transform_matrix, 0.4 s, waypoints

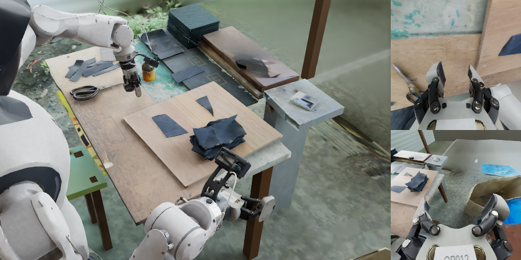R 461 -341 291, 93 26 -27, 27 -96 1, 126. L 508 451 40, 9 -21 -97, 2 -98 22, 55. Camera 25 -836 1035, 38 65 -66, 86 -50 0
right matrix: 0.255 0.272 0.928 0.461 0.078 -0.962 0.260 -0.341 0.964 0.006 -0.267 0.291; gripper: 0.126
left matrix: 0.996 0.021 0.085 0.508 0.039 -0.976 -0.213 0.451 0.079 0.215 -0.973 0.040; gripper: 0.055

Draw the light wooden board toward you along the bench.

left matrix: 0.986 0.042 0.159 0.535 0.092 -0.944 -0.317 0.368 0.137 0.327 -0.935 0.050; gripper: 0.056
